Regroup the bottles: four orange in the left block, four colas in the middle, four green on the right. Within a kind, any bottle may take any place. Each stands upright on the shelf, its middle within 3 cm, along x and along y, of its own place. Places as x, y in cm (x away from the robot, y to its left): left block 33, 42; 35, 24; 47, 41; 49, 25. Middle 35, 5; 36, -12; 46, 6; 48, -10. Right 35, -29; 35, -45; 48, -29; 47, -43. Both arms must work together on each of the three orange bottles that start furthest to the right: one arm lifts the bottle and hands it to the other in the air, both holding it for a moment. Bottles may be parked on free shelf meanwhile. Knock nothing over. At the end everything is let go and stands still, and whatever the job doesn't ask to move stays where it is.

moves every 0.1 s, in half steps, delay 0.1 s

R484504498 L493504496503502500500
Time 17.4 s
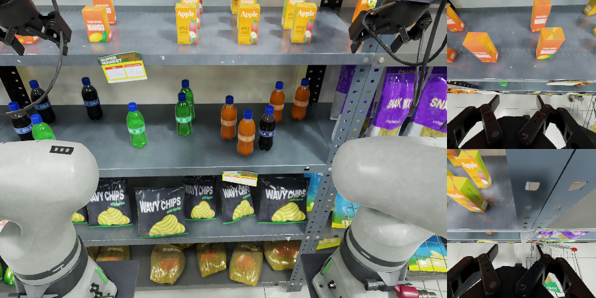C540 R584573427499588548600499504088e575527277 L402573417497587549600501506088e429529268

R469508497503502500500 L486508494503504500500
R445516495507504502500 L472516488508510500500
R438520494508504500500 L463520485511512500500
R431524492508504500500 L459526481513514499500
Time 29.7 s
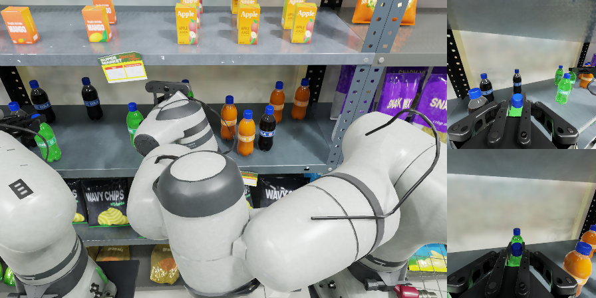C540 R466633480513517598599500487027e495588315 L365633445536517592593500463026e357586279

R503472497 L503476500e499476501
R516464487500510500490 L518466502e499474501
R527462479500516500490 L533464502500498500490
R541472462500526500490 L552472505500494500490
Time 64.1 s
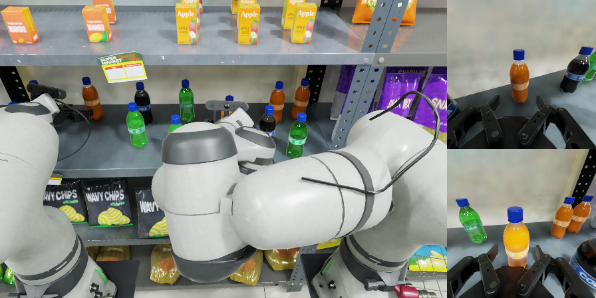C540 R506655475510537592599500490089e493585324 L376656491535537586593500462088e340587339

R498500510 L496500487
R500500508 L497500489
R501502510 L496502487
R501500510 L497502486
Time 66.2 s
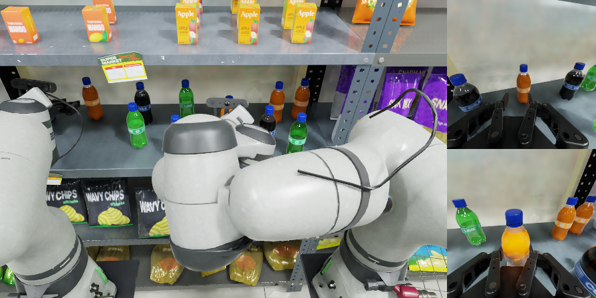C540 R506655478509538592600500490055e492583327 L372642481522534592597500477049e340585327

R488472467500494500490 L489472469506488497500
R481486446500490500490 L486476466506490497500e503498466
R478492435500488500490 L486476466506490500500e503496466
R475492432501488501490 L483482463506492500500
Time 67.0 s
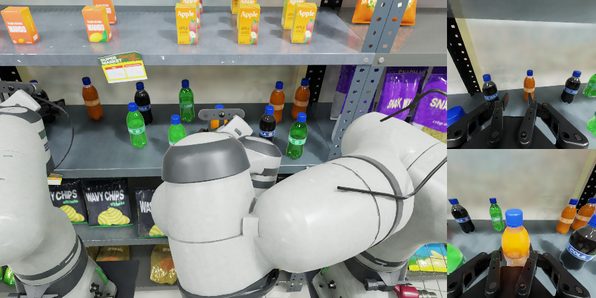C540 R497651457496538592600500504055e496578310 L366634469510528596599500489049e341585314

R467492440500488500490 L481492463504494499500
R467492443500488500490 L481492463506496500500
R460492447501488501490e530502445 L479496464
R457494447503488500490e533508445 L478496463503498500500e518502449
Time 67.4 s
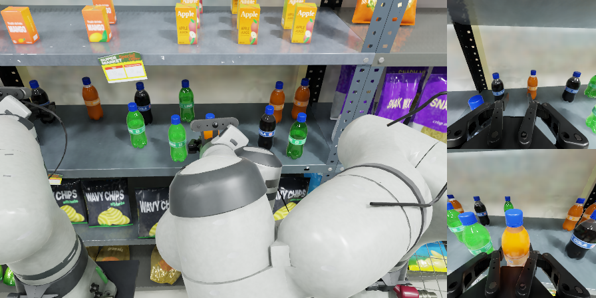C540 R490651445488539591599500513055e501577299 L362633462507525597600500493049e343586305

R453494451503488500490 L476494464503498500500
R450494457501488501490 L479498464503498500500
R442492467500488500490 L476500464504498499500
R440494472500488500490 L475498463
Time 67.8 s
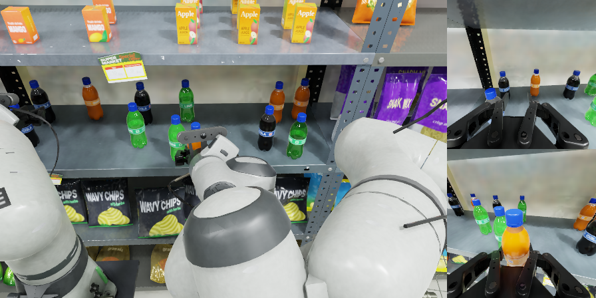C540 R480651434479538590597500523055e508578289 L357632455505523597600500495049e347587295

R432492477500488500490e511504486 L475496466504500501500e527506454
R432496479500488500490e507510490 L476496467
R432494491501488501490 L476500467503500500500
R428494498501488501490 L474500467
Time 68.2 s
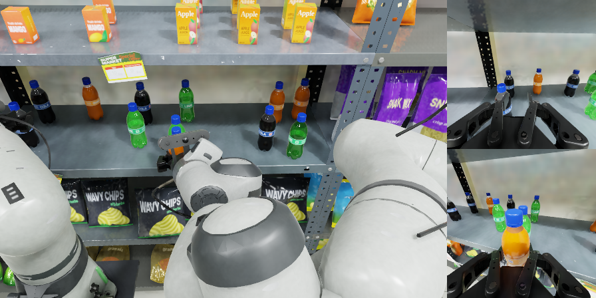C540 R465651427470538587595500533055e510578286 L351632447505521598600500495049e354588284

R426494508501488501490 L474498467
R426494510500488500490 L475498469503500500500
R428496515500488500490 L476498473
R426496516500488500490 L475500474
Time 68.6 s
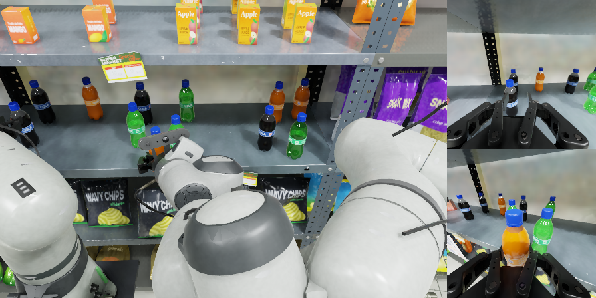C540 R452651427464538585592500539055e508579289 L347632441505521598600499495049e359588277

R426494522501488501490 L476500476503500500500
R429496525501488501490 L478500477
R430496529503490500490 L480498480
R429494530500490500490 L480498480504502501500
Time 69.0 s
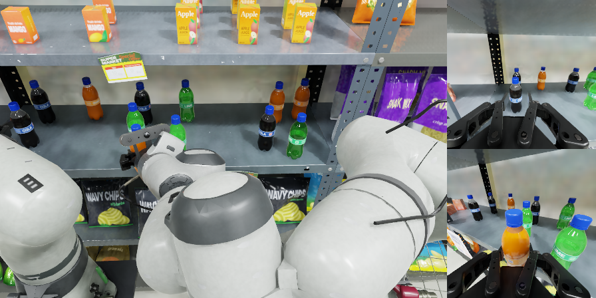C540 R437651431456538581588500548055e502580297 L342633435505520598600499496049e365590271

R427492532500490500490 L482498481e526518481
R432494536500490500490 L482498481
R433496537501490501490 L483498483
R433496535501490501490 L485496487
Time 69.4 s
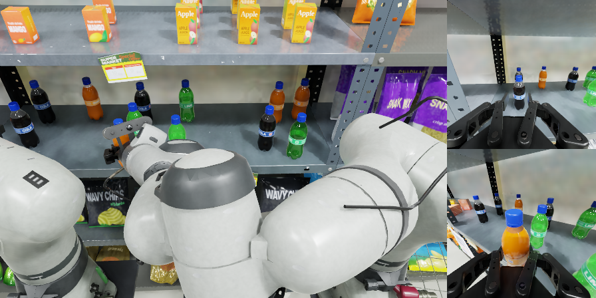C540 R423651437451539578585500553055e498581307 L338633431505519598600499495049e370591267

R433494537501490501490 L485496487
R434492542500490500490 L485498487
R436494546500492500490 L486496486
R437496547500492500490 L486496489
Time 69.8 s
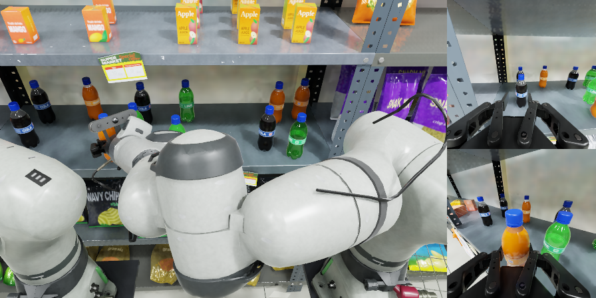C540 R410651443446538575581500559055e494583319 L336634428505519598600499495049e372591265

R437496544503492500490 L487496490
R437496544501492501490 L487496490
R441496546e495504572 L487496490
R444494546500494500490 L489496491503502500500
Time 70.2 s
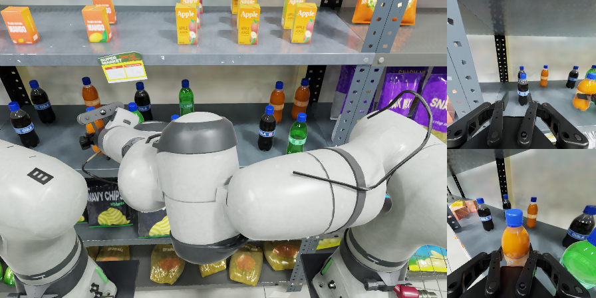C540 R400652451442538572578500562055e492585330 L334634426505519598600499495049e374592264

R451492542 L490496493
R456492540 L490496493
R463496536500496500490 L490494493e503490497
R463496531 L490494493e503488497
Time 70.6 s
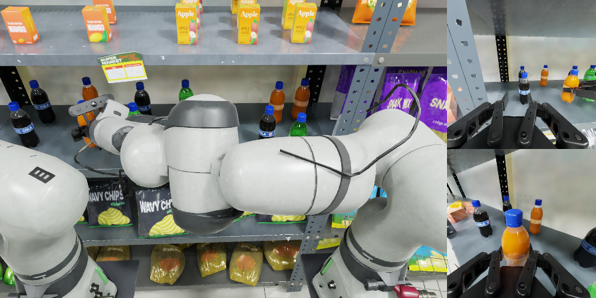C540 R391651459441538571577500564055e492585343 L332634425506519598600499494049e376592263

R471494534 L493496493
R473494532 L493496493
R473498524 L492496494
R476498521503498500490 L490496493
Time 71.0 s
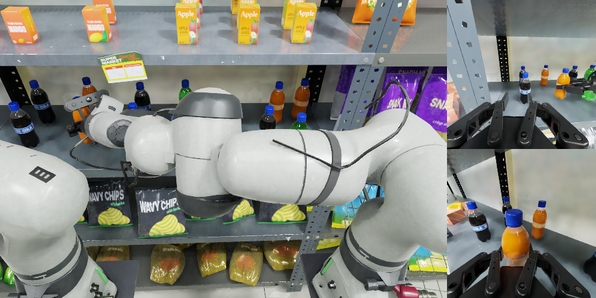C540 R384652465440539570576500565055e494588353 L330634423506518598600499494049e376591262

R486496517 L494496497
R489500514 L496496499
R490502513 L497496500e497490500
R490498510 L497496500e496488501
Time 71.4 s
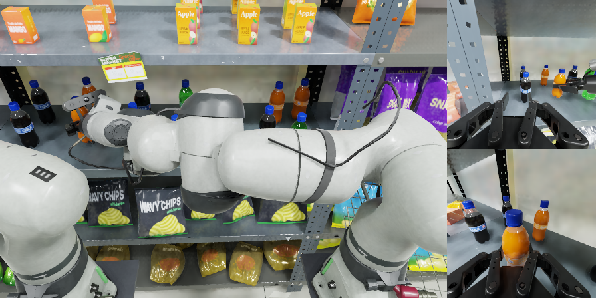C540 R381653467439539570575500566055e495591358 L330634422506518598600499494049e376590262

R494500508 L499496499
R498502507 L499494501
R497504506
R497502506
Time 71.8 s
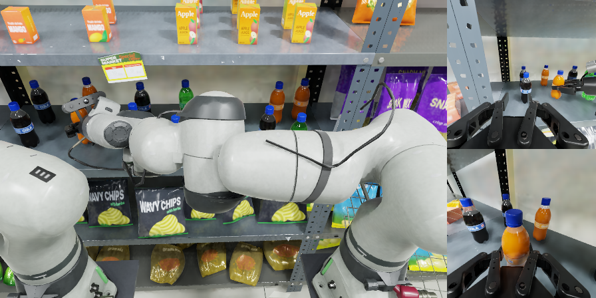C540 R381655468439539570575500566055e496593359 L330634422507518598600499493049e376589262

R497506506
R499506504
R500506503
R503506503
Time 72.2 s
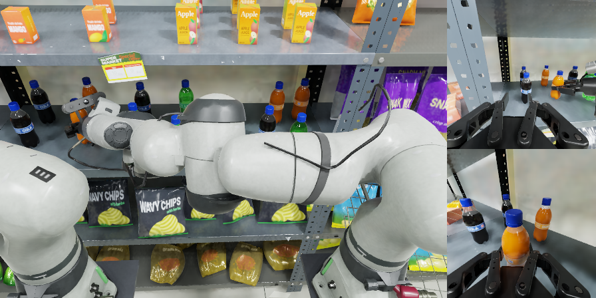C540 R380655469439538570575500566055e496594360 L329634422506518598600500494049e376589262

R503504503
R503504503
R503504503
R503504503
R503504503
R503504503
R503504503
R503504503
R503504503
R503504503
R503504503499498499533 L504500504
R503504503499498499533 L507500510
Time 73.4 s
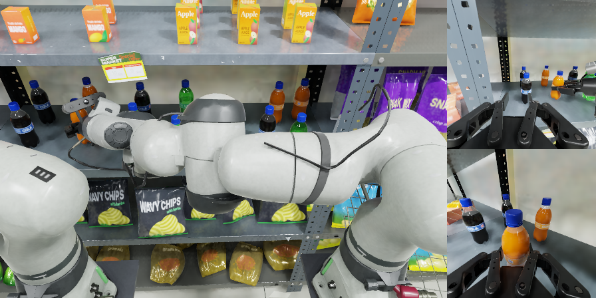C540 R380655469439538570575500566055e496595360 L329633422506518598600500494049e376589262

R503504503500500500533 L511500520499496501500
R496494499501500501526 L514502526497494500500
R494490497501500501517 L518502530497494500500
R500496503500500500507 L515504530497496500500
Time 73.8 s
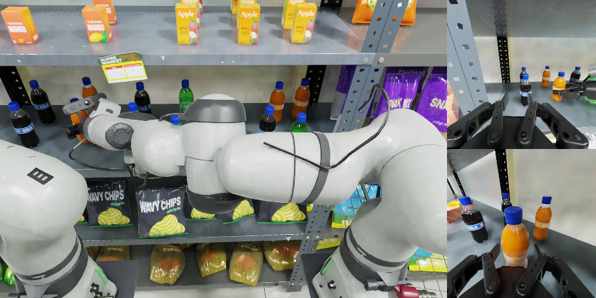C540 R380656469439538569575500566085e496595360 L332633426504518598600500496049e373589264

R513498493 L511502526499496499500
R520500475 L511502526499496499500
R536500454 L511502523
R546496447 L510502524500496500500
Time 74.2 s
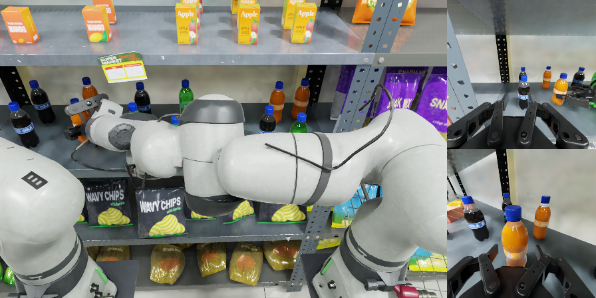C540 R383657466438538569574500567088e495593356 L335633432501520598600500499049e367589268

R550490445501504501500 L508502523
R550488448503504503500 L508500523
R544474448508510506500 L505502520500498500500
R542464451513514510500 L501502518
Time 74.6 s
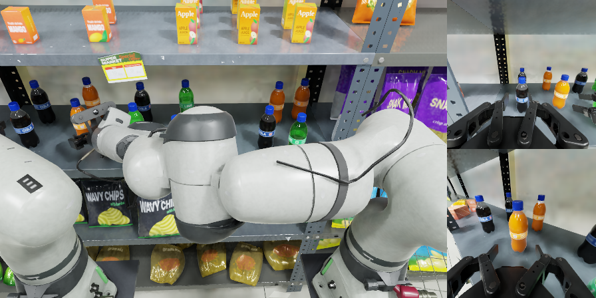C540 R392655455439537570576500565088e492590340 L337633436500520598600500500049e363590272

R533464462511516509500e508518408 L503500517501498499500
R527476476508516506500e509514435 L501500513
R540466495507524504500 L500500511
R552456494508530506500 L503502514501498501500
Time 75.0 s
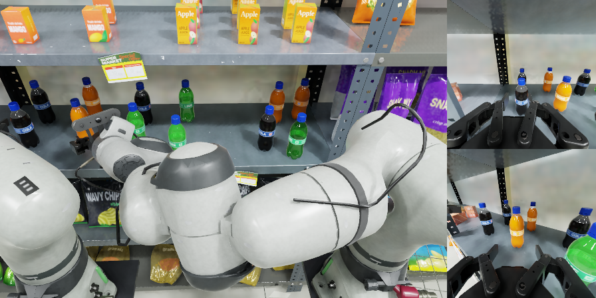C540 R399650449446529579583500556088e494593322 L337633439499519598600500501049e361591275

R562458484508532503500 L504502518
R564464485506528503500 L504502518
R558468502506522503500 L500502514
R552468508506518503500 L500500511501498499500
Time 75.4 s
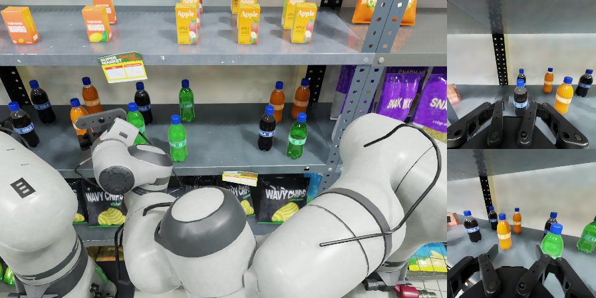C540 R409644447462525589592499540088e499598308 L338633442498519598600500502049e359593278

R545476503506514503500 L501500513
R542482495504512501500 L503500514
R537480498504508501500 L500502511
R535482502503508503500 L498502510
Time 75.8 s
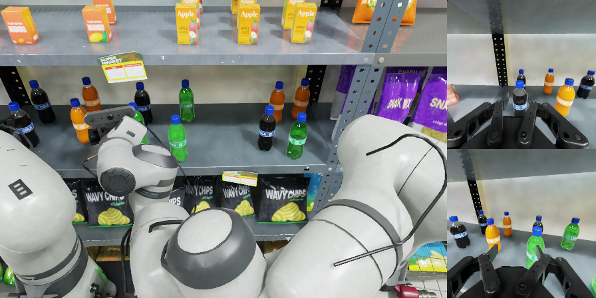C540 R420639448472522593596499529088e502600302 L339633444497519598600500503049e357594280

R530484502503506503500 L500500511503500500500
R525486500504506501500 L500500511
R521486499 L500500508
R521488499503504503500e504492487 L500502506
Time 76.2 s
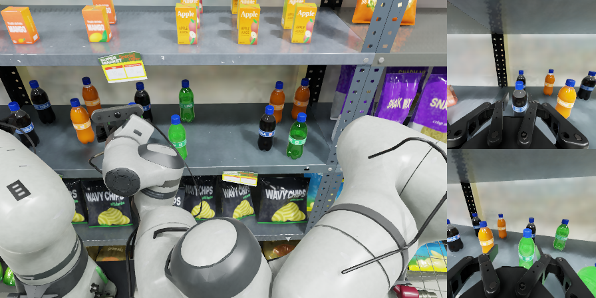C540 R426637449476520595597499525088e504601299 L339633446497518598600500503049e357596281

R514490500e502486493
R511490500
R510490499501502501500
R509494497
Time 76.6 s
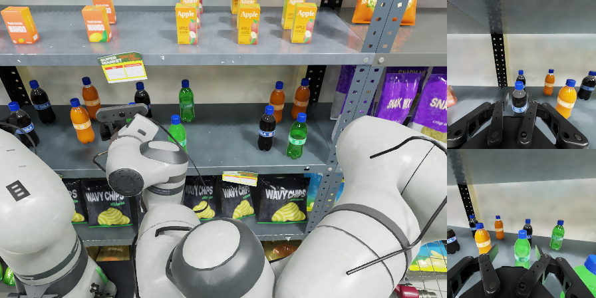C540 R429635449477519595597500523088e504600298 L339634446497518598600500503049e356596282

R509492497
R510492499501502501500
R510492502
R507494499
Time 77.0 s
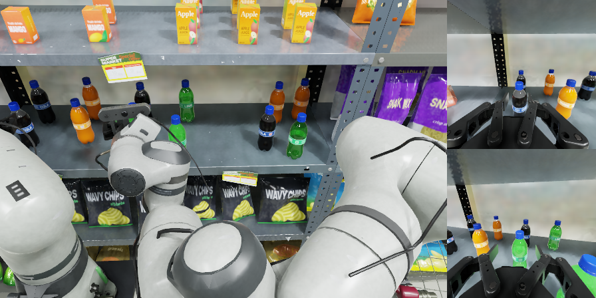C540 R431635449478519596597499522088e504600297 L339634446497518598600500503049e356596282

R506494497 Le496490504
R506494497 Le496490504
R500494497
R497496497
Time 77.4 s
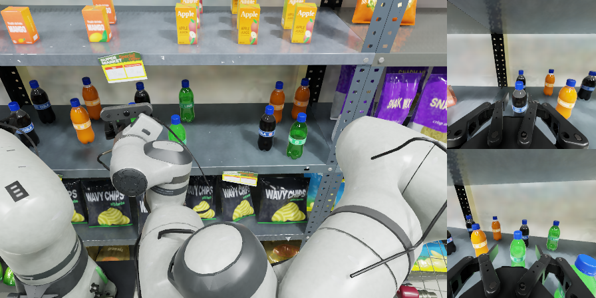C540 R432635449479519596598499522088e505600297 L339634446497517598600500503049e356595282

R499496499
R499496499
hold
hold
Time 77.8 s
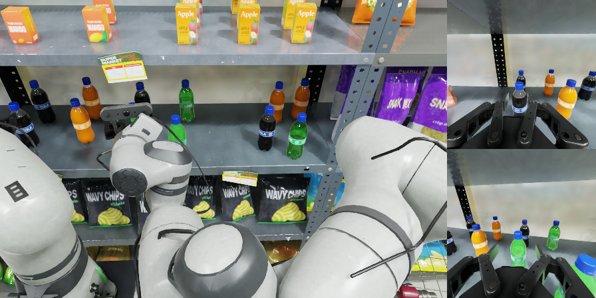C540 R432634449479519596598500522088e505600297 L339633447497518598600500503049e356595283

hold
hold
hold
hold
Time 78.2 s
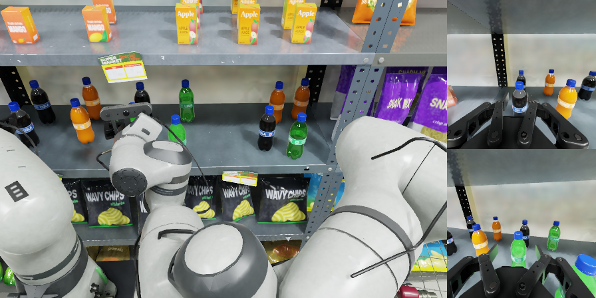C540 R432634449478518596598500522088e505600297 L339634446497518598600500503049e356595283

hold
R498500513501500499462 L498500513
R495500524503500500462 L500500525
R491500537501500501465 L498500538
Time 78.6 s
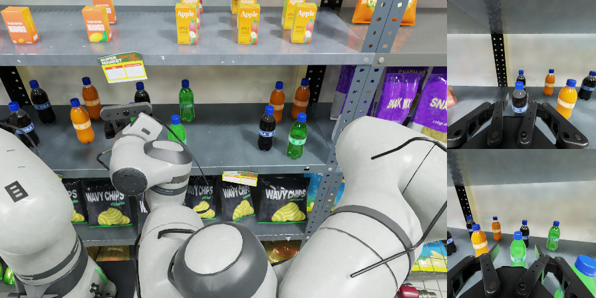C540 R432634450479518596598499522081e504600298 L339634447497518598600500503049e355595284

R487502538501500501475 L498498541
R488500534500500500484 L495498535
R488500528500500500494 L495498530
R491502525 L497498525
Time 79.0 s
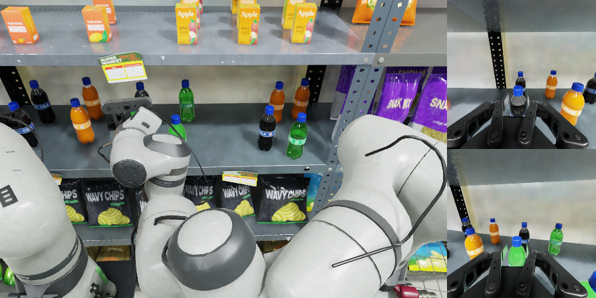C540 R431634457479518596598500521050e502601303 L339634454497518598600500503049e350595291

R493502524 L498500524
R494500514 L498500516
R494502511 L498500513
R494502511 L498498513
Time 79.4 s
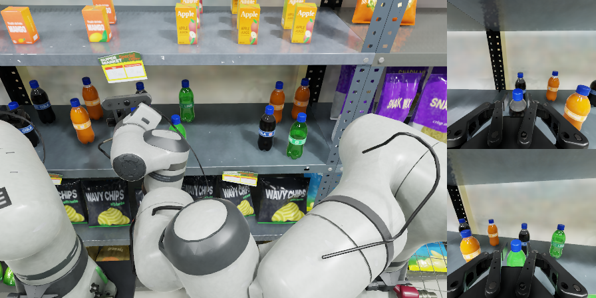C540 R430634460479518596598500521050e500601307 L339634458497518598600500503049e348595295

R494502514 L498498513e488492520
R494500517 L497498517e487490524
R494502514 L498502516
R494502514 L498500516
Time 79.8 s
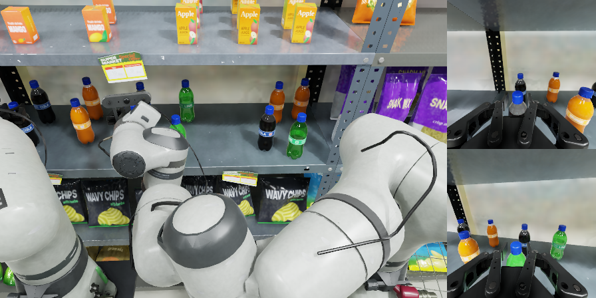C540 R430634463479518596598500521050e499600309 L339634461497518598600500503049e347594298

R496502510e494494511 L500498508
R494500506e496492507 L499498504
R499500501
hold
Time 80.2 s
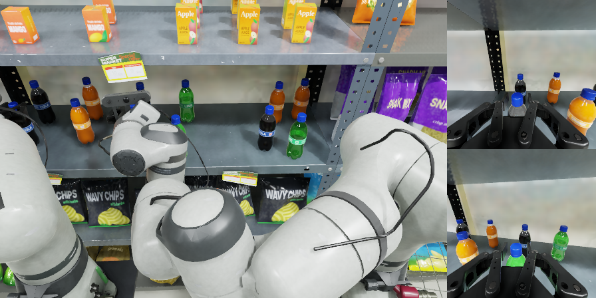C540 R429634464479518596598500521050e498600310 L339634462497518598600500503049e346594300

hold
hold
hold
hold
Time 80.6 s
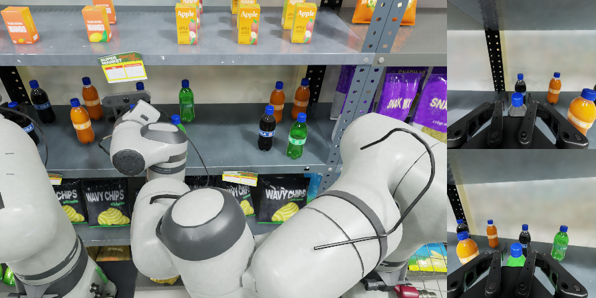C540 R429634464479518596598500521050e498599310 L339634462497518598600500503049e346594300

hold
hold
R501500501500500500460 L500500500500500500460
R500500500500500500460 L500500500500500500460
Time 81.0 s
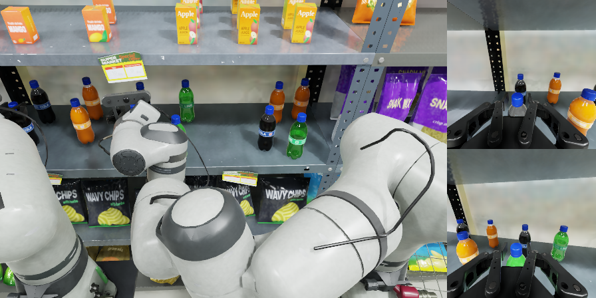C540 R429634464479518596598500521049e498599310 L339634462497518598600500503048e346594300

R500500500500500500460 L500500500500500500460
R500500500500500500463 L500500500500500500463
R500500500501500499472 L500500500500500500472
R500500500501500499473 L500500500500500500472
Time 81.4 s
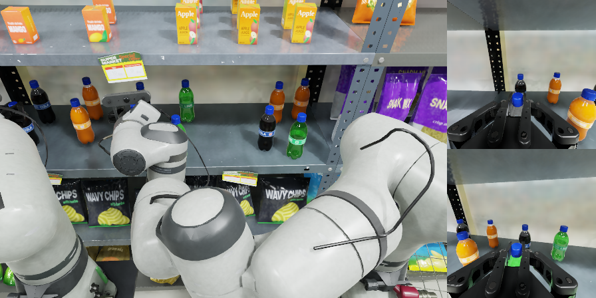C540 R429634464479518596598500521027e498599310 L339634462497518598600500503027e346594300

R500500500500500500473 L500500500500500500472
hold
R501488499 L500490500
R501474496 L500482500
